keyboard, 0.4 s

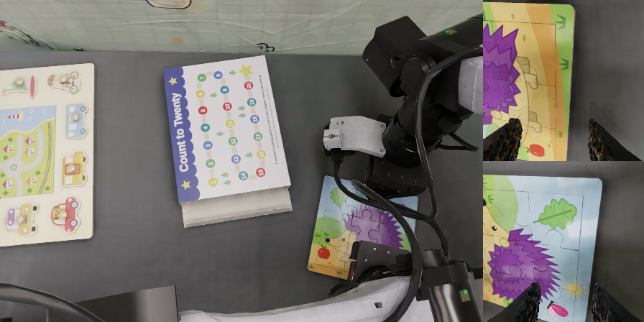R 194 578 141, -9 95 -29, 22 31 92, 38. L 164 588 15, 3 98 18, -22 19 -96, 49. Camera 620, 0 96 29, 100 0 0

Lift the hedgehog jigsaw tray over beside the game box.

R> x1 L> a1 s1
